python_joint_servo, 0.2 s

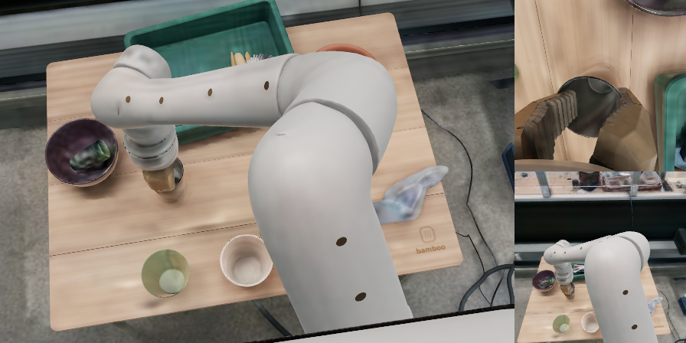R joints 23 43 34 83 -19 68 -207, 566 140 84, -16 0 -99, 99 -2 -16, 74. Camera 154 18 1082, 36 -5 -93, -14 -99 0
arm.servo_j([0.407, 0.744, 0.598, 1.447, -0.338, 1.178, -3.610])
arm.gripper.move(0.074)

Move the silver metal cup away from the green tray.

arm.servo_j([0.406, 0.725, 0.600, 1.441, -0.326, 1.201, -3.615])
arm.gripper.move(0.033)
